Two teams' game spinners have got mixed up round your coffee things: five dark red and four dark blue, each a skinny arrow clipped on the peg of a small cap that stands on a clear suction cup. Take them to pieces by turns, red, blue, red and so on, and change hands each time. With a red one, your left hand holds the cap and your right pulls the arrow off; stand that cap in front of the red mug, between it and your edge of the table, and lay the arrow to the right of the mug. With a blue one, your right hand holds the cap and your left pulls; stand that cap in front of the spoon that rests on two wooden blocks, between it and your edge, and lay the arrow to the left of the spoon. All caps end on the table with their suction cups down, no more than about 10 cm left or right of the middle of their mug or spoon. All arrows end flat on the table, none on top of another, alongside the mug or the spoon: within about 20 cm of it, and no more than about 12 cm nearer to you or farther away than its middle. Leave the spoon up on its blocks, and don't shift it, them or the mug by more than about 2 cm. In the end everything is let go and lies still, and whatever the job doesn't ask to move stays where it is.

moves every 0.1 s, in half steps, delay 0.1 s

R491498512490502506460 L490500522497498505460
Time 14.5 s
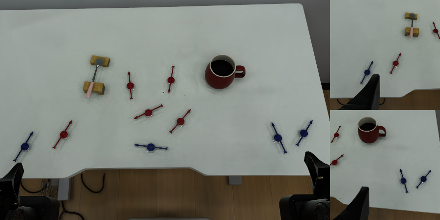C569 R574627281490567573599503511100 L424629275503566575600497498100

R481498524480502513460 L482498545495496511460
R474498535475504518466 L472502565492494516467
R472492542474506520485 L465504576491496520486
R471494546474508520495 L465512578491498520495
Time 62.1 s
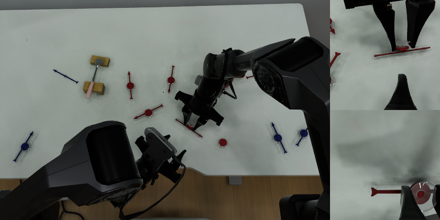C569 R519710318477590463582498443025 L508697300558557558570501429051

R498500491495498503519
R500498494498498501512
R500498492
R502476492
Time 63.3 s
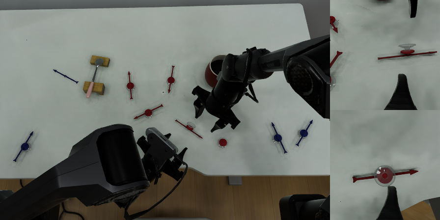C569 R530698317481596478569497428051 L509699303556554562574501433051

R550492499514518487500 L515508521506486493500
R548492498511516489500 L516506519506486493500
R549492496509516488500 L518506519508488494500
R540492498509514490500 L515504514506490493500
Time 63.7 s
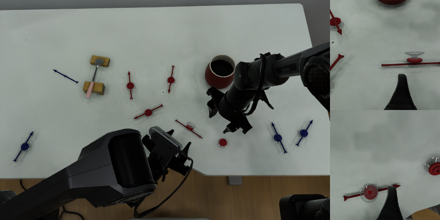C569 R539697316486598486561497421051 L511702306553550568579501439051

R532494498508512492500 L511504511505494497500
R528494497506510491500 L510502511
R526494496506508493500 L510502509
R523494498504508493500 L508502510
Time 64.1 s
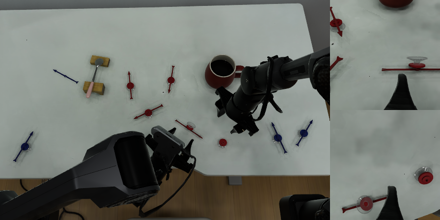C569 R544696316490599490555497417051 L513703308552548571581500441051

R523496498503506495500 L506504510
R521496497503508495500 L506504510
R522496495505506495500 L506504508
R516496496503504497500 L505504505
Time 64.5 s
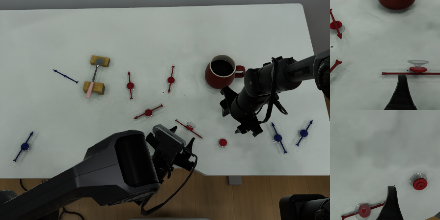C569 R547696316493599492552497415051 L514703309552547572581500441051

R509496496 L503504503
R505496497 L502504501
R503496497 L502504501
R503496497
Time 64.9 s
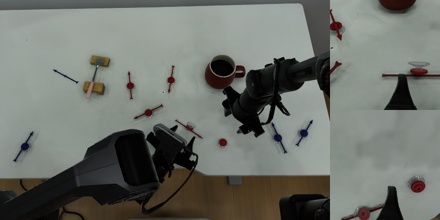C569 R548696316493600493551497414051 L514703310551547572581501442051

R503498497
R502498499
hold
hold
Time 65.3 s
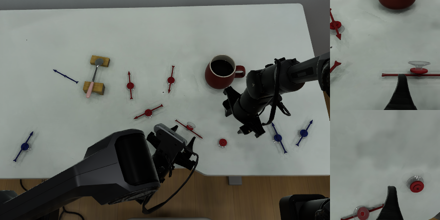C569 R548695316494600493551497414051 L514704310551548571581501441051

hold
hold
R495494486499504502500 L514510518501500498492
R491490473499506504500 L527520538501502498492
R492492477499506504500 L530522541
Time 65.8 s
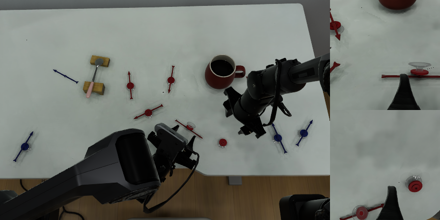C569 R549695314494600493550497414051 L515705312551547572581500442046

R493496488 L528522536
R492498498 L522516525
R494498500 L519514515
R494500500 L513506507
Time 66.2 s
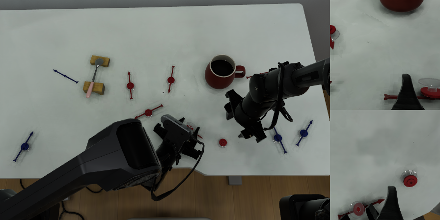C569 R548694312492599493548497412051 L519708318551547572582500442044

R496500501 L506502502
L504500499
L505500497
L503500497
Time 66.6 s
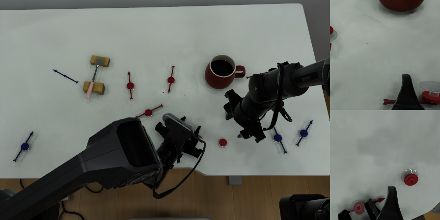C569 R548694312492599493548498412051 L520709319551547572581500442044

L503500497
L502500499500502500474
L502500499500502500474
L502500499500500500486
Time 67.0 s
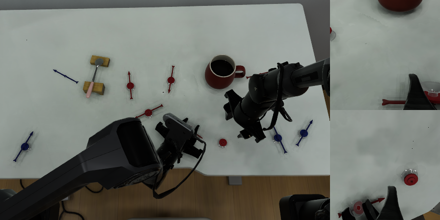C569 R548694312492599493548498412051 L520709319552547571581500441028

L500500500500500500493
L496488493496500501493
L491476485491498502493
L491476485477494500490
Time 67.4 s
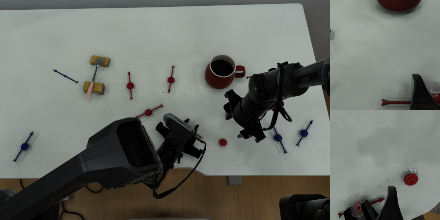C569 R548694312492599493548498412051 L520708318552548571581500441025

L493480486465488499490
L493488486457482497490
L492490490453480496490
L488494491453476496490
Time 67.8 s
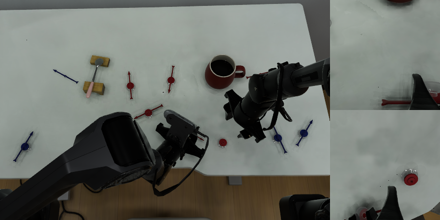C569 R548694312492599493548498412051 L520706316549560563583490445025

L486494490453476496490
L490494489453476496490
L494492490454476494490
L498490491454474494490
